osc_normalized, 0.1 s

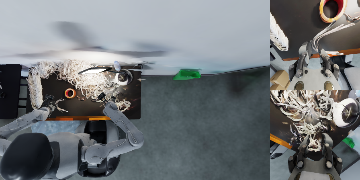R 384 -287 150, 41 12 -91, 68 -70 22, 40. L 332 256 133, 34 3 -94, -22 -97 -10, 18. Camera 320 -509 1501, 10 0 -99, -2 -100 0

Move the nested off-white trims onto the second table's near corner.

[0.000, 0.000, 0.000, 0.000, 0.000, 0.000, 0.33, -0.002, 0.042, 0.001, 0.000, 0.000, 0.030, 0.94]
